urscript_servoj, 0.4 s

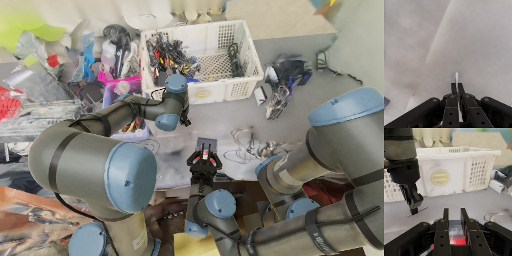R joints 17 -90 -140 -100 34 153, 290 -65 133, 93 -23 -28, -23 -97 1, 20. L joints -109 -114 -112 -45 90 -137, 470 21 15, 0 0 -100, 90 44 0, 4. Camera 5 3 952, 42 -2 -91, -10 -99 -2
servoj([0.2883, -1.5674, -2.4478, -1.7455, 0.5885, 2.6655]) # right
rq_move(198) # right
servoj([-1.9106, -1.9854, -1.9537, -0.7771, 1.5720, -2.3875]) # left
rq_move(244) # left

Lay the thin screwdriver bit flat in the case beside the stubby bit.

rq_move(254) # right
servoj([-1.9106, -1.9855, -1.9555, -0.7752, 1.5719, -2.3875]) # left
rq_move(206) # left
